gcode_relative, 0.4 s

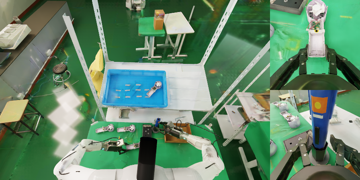R 495 -171 109, 56 74 -37, 80 -60 0, 54. L 323 94 24, 15 -73 -67, -98 -21 0, 40. Camera -78 49 1335, 63 -1 -78, -1 -100 1

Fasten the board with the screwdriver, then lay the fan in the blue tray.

T1 G91 G1 X0.4 Y-0.3 Z0.3 A0.0 B0.0 C0.0 S0.0
T2 G91 G1 X0.0 Y0.0 Z0.0 A0.0 B0.0 C0.0 S0.0
